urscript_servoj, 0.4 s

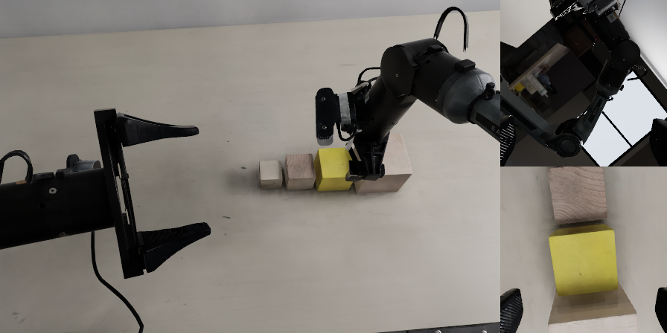R joints 19 103 -72 6 60 -70, 332 -175 113, 5 11 -99, 99 -10 4, 99. L joints -16 59 -39 -84 62 -38, 180 64 334, 23 -95 -20, 75 5 65, 99. Camera 5 12 705, 45 -2 -89, -5 -100 0
servoj([0.3377, 1.8036, -1.2642, 0.1026, 1.0392, -1.2242]) # right
rq_move(2) # right
servoj([-0.2751, 1.0335, -0.6892, -1.4694, 1.0865, -0.6564]) # left
rq_move(1) # left

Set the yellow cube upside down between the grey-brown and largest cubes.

servoj([0.2601, 1.5795, -1.1957, 0.0756, 1.0484, -0.9691]) # right
rq_move(1) # right
rq_move(0) # left
